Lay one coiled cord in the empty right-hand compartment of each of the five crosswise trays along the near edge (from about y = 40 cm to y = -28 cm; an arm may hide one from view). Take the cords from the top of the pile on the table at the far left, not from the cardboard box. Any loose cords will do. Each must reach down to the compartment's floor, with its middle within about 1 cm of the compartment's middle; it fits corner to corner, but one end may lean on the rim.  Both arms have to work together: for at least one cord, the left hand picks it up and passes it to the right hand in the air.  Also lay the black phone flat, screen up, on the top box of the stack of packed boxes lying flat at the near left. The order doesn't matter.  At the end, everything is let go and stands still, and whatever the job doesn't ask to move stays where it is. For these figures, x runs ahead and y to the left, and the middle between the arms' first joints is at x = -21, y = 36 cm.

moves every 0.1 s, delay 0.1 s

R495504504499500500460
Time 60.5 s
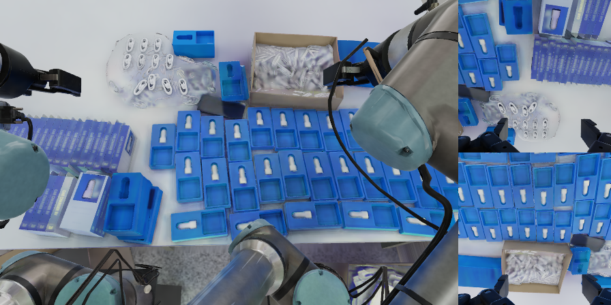C563 R555607341499588548400500498088 L411612340499589545400499500088

R489508508499499500460
R475518520497499500460
R462528531495498499490
R446539543493497499465
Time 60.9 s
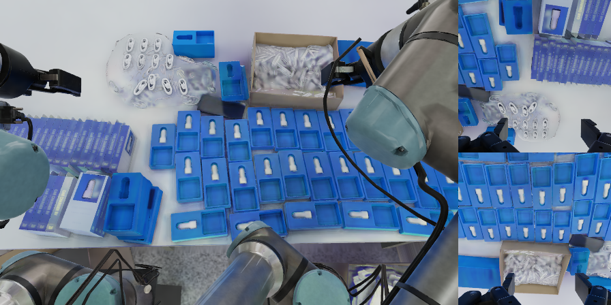C563 R552609343499588547400500498068 L411612340499589545400499500088

R433548553492497499479
R424554560491496499492
R418558563490496499493
R415560565490496498500
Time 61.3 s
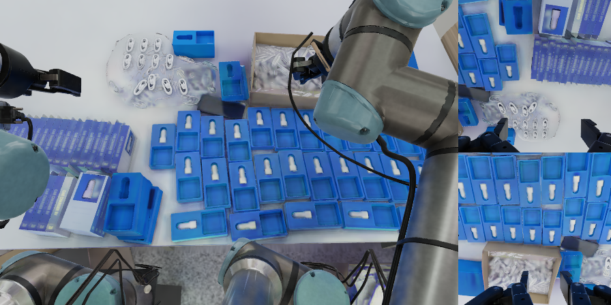C563 R538619355498591541400500495041 L411612340499589545400499500088

R413560566490496498500
R413561566490496498500
R413562566489496498500
R414564566489496498500
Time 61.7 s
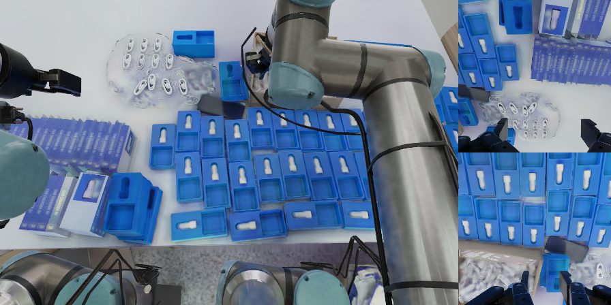C563 R519634371498594533400501491040 L411612340499589545400499500088

R414565565488495498500
R415567565488495498500
R416568564488495498500
R417569564488495498500
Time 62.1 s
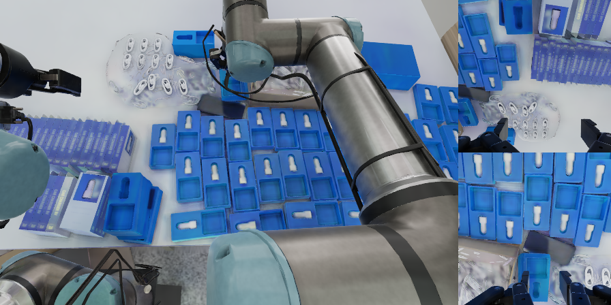C563 R496651389498597522401501487040 L411612340499589545400499500088

R417569563487495498500
R417570563487495498500
R417570563487495498500
R422571560488495498500
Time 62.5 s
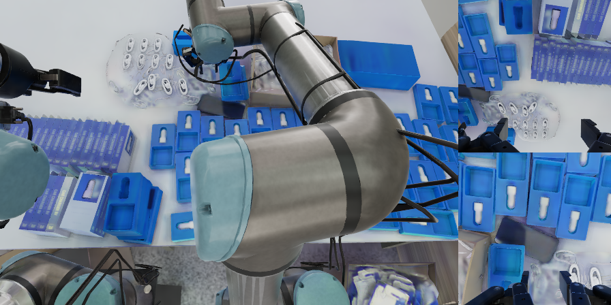C563 R476667405499599512402501483040 L411612340499589545400499500088

R426571556488495498500
R439569545490496499500
R451565536492497499500
R467554524495498500500
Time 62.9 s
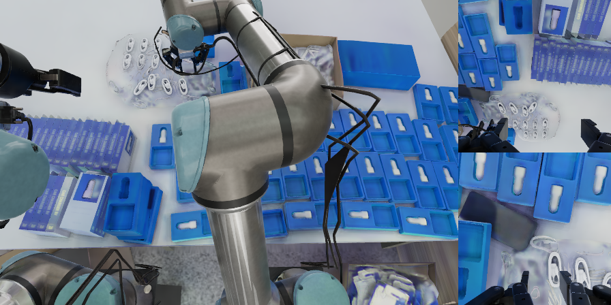C563 R462681417500600504402500479040 L411612340499589545400499500088

R480543514497499500500
R489529508
R494518504
R496510502
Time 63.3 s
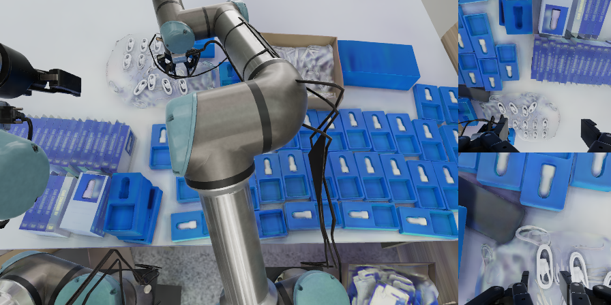C563 R456692421500600500402500478040 L411612340499589545400499500088

R498505501
R498503501
hold
hold
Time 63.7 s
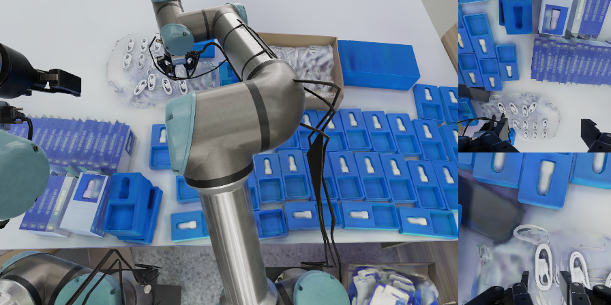C563 R455694421500600500402500478040 L411612340499589545400499500088

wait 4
R500502499
R500505498500499500500
R500511498
R500518497500498500500
R500523497
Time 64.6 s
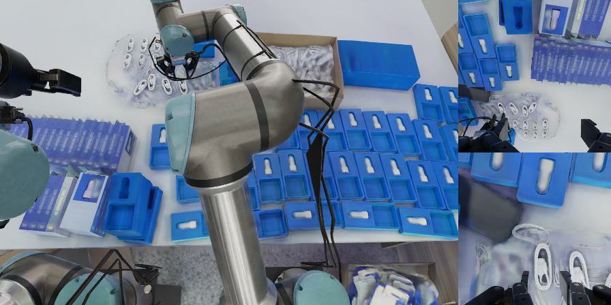C563 R455696421500600500403500478040 L411612340499589545400499500088

R500528497
R500527498
R500526498
R500521499
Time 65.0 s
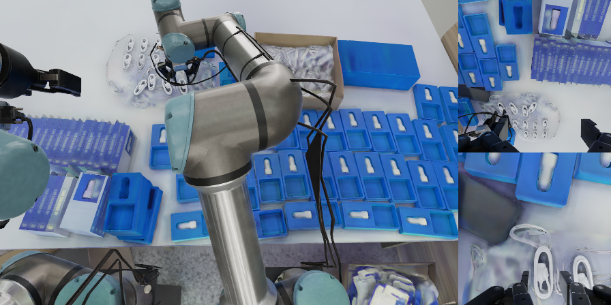C563 R455702421499600500403500477040 L411612340499589545400499500088

R500517499
R500512499
R500508499
R500505499
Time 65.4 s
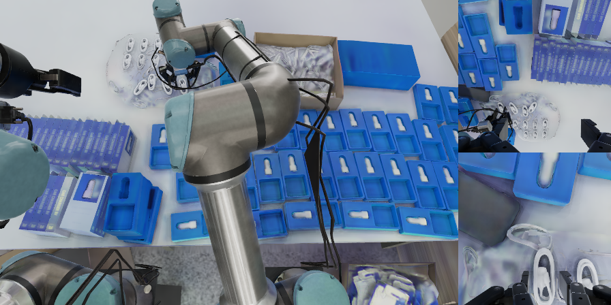C563 R455705421499600500403500477040 L411612340499589545400499500088

R500503499
R500502499
hold
hold
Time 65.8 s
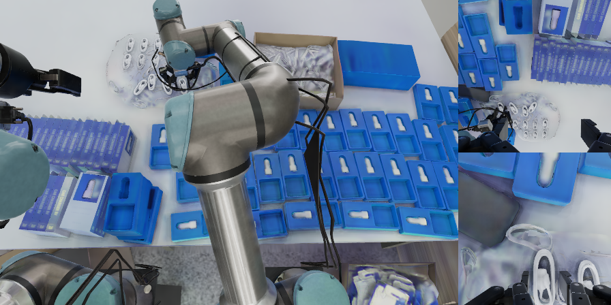C563 R455706421500600500403500476040 L411612340499589545400499500088

hold
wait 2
R500499500500500500460
R500498500500500500460
R500498500500500500460
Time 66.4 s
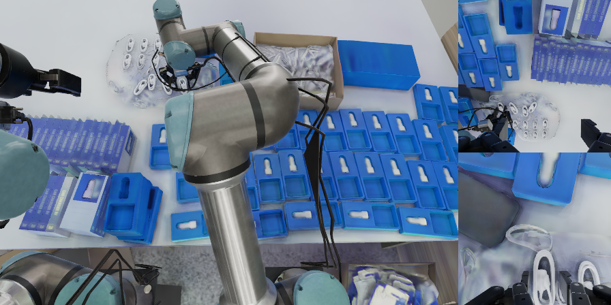C563 R455706421500600500403500476040 L411612340499589545400499500088

hold
R500498500500500500471
R500498501500500500472
R500493501500500500472
R500488501
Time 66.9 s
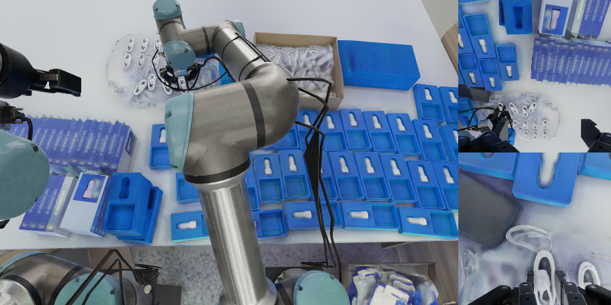C563 R455706421500600500403500476028 L411612340499589545400499500088

R503476496
R506465490500502500490
R516455474500505500490
R526449459500509500490
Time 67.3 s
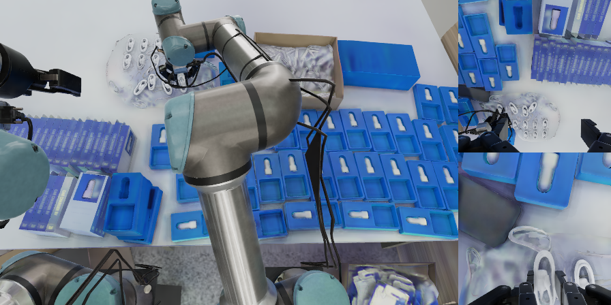C563 R455699419500600500403500477028 L411612340499589545400499500088

R539454439500514500490 L504504505499498500500
R548459423500517500490 L507508509499496499500
R556471410500520500490 L518520522497491498500
R560482402500522500490 L527530533496487497500
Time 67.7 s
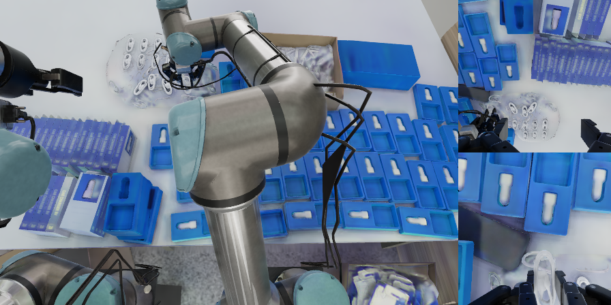C563 R464688404500600500401500488028 L412614341498590544400499498088

R563491397500523500490 L539544548495481495500
R564498394500523500490 L548554559493476494500
R565502393500523500490 L555561567492473493500
R565504392500523500490 L559565571492471493500
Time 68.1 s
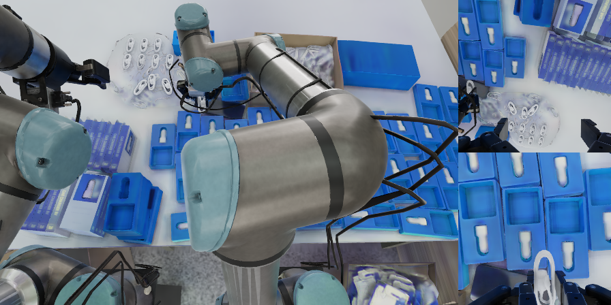C563 R479685380500600500400500507028 L422624353495592539402503482088

R565505392500523500490 L561568573492470493500
R565505392500523500490 L562568574492469493500
R565505392500524500490 L564571571491467492500
R565506392500524500490 L565572569490466492500
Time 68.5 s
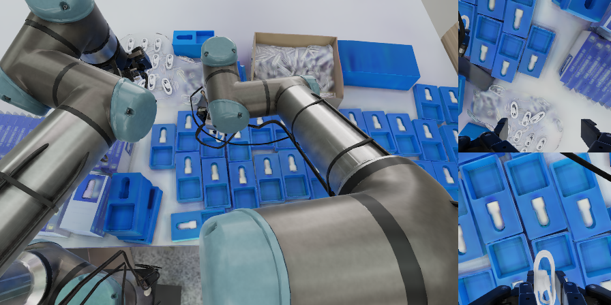C563 R495686354500600500403500525028 L436640370492595531410506457088

R564507393500524500490 L568575565490464491500
R563508394500523500490 L570577562489463491500
R559513399500522500490 L571578559489462491500
R556517405500520500490 L572579557489461491500
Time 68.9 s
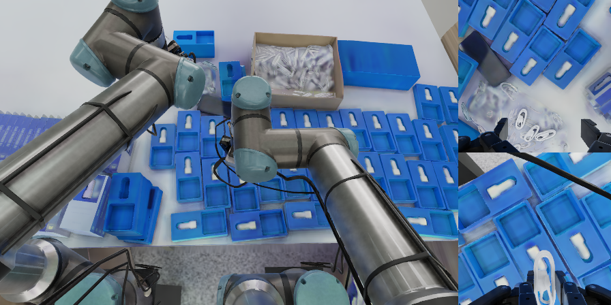C563 R510686328500600500410500544028 L452658386492598520427508432088

R550525414500518500490 L570580554489461491500
R545532422500516500490 L568580552489461491500
R538535432500514500490 L559581544490465491500
R533536440500512500490 L551581538491468492500
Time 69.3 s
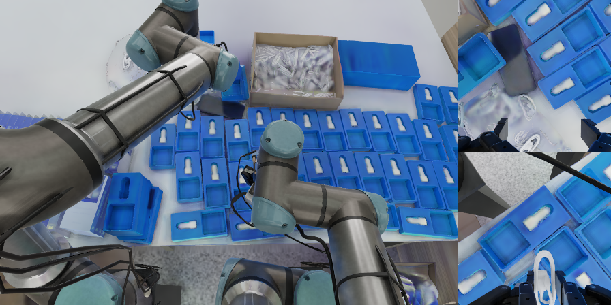C563 R521691310500600500417500555028 L467674397494599510450505414088

R526531454499509500490 L536575526493474493500
R520525465499507500490 L525570518494479495500
R512517477499505500490 L514556510496485496500
R507511486 L507543506497489497500
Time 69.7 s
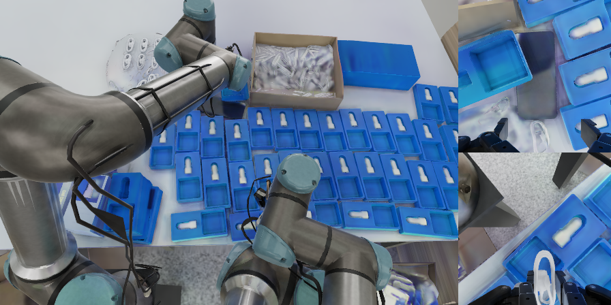C563 R528698297500600500422500562028 L477694404499600502473501404088

R504506492 L503528503498494498500
R502504496 L501518501499496499500
R501502498 L500510500
R501502499 L500506500
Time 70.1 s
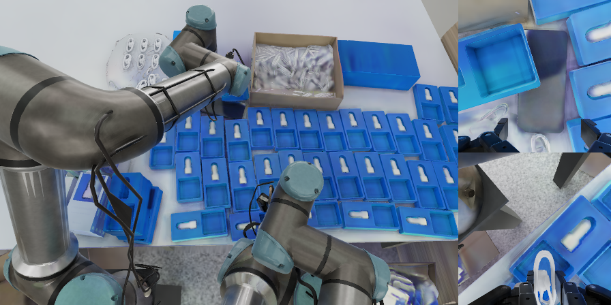C563 R529700296500600500423500563028 L478700405500600501478501402088

L500503500
L500502500
hold
hold
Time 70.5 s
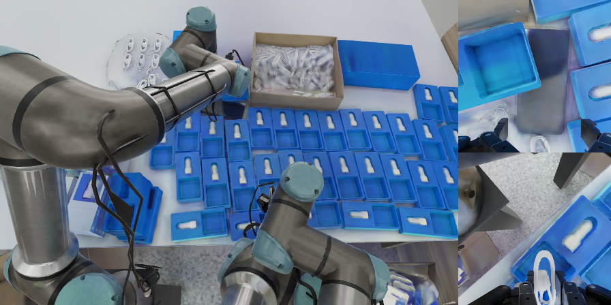C563 R529700295500600500423500564028 L478701405500600500479500402088

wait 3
R499502500 L500503500
R499505500 L501506500
R498511500 L502513500500501500500
R498516500500499500490 L503518500
R498521501 L503522500
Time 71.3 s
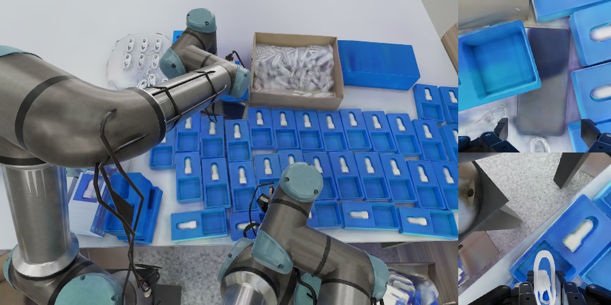C563 R529702296500600500423500564028 L478703405500600500479500402088

R498525501 L503525500
R499525500 L503526500
R499524500 L502526500
R499519499 L502525500
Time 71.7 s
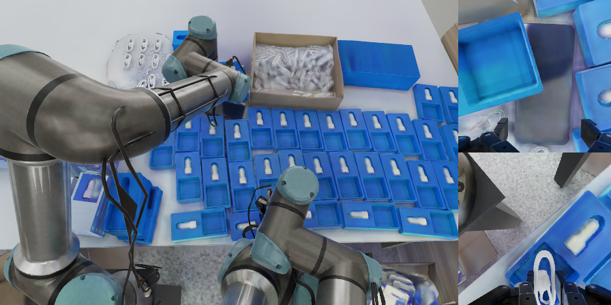C563 R529707296500600500422500563028 L479709405500600500478500402088

R499515499 L502523500
R499510500 L502518500
R500506500 L501514500
R500503500 L501509500
